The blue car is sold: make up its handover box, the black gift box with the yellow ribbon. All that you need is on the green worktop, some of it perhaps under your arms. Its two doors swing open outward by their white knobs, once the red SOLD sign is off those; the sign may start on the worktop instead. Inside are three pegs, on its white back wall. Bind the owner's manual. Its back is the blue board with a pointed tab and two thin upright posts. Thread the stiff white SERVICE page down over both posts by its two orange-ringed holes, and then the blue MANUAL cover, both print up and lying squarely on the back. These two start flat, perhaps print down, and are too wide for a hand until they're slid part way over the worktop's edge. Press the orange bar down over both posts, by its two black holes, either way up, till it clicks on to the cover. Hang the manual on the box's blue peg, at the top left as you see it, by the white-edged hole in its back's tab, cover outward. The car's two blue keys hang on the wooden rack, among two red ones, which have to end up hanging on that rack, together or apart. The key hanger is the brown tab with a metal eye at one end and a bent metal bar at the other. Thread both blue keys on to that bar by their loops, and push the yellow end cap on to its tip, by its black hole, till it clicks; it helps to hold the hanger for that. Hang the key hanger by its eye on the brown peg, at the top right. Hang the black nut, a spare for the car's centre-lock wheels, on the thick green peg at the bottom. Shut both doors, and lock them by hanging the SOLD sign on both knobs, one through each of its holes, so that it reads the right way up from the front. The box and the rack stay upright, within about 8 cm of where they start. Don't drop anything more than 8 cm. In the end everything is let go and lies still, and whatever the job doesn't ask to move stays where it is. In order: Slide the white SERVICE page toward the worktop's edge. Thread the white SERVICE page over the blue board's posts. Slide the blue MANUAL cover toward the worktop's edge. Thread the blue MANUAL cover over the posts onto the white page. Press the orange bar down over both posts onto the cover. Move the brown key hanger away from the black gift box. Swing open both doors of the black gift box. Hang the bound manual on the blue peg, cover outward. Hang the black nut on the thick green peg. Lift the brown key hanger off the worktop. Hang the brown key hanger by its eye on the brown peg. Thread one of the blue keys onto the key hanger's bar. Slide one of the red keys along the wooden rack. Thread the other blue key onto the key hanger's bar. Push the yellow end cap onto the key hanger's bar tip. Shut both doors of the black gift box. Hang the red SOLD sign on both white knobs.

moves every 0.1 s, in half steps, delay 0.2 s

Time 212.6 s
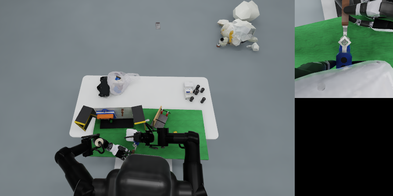C562 R481789315516597480404520520027e559714299 L476795294597476491524597498029e393727280

R502506500
hold
hold
hold
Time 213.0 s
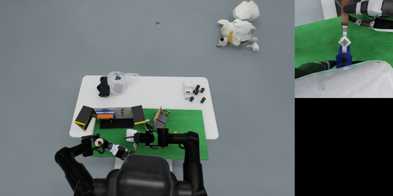C562 R481791315516597480404520520027e559715299 L476795294597476491524597498029e393727280

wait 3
R502506500
R502512500
R502514500
R502514500
R502514500
R502516500
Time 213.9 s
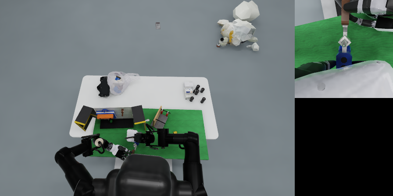C562 R482793315516597480404520520027e559716299 L476795294597476491524597498029e393727280

R500510500500500500519
R500502498500500500519
R498500500500500500515
R498500498500500500505
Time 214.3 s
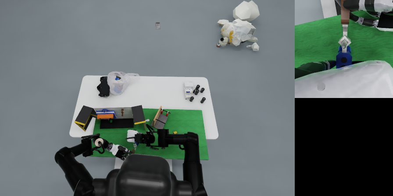C562 R482795315516597480404520520034e559718299 L476795294597476491524597498029e393727280

hold
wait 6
R499484508
R500468516
R501460524
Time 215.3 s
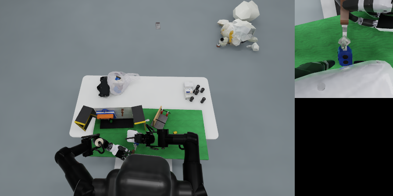C562 R482794315516596479404521520036e559717299 L476795294597476491524597498029e393727280

R503460526
R515446492492498501500
R530430459484494504500
R557422446480496504500
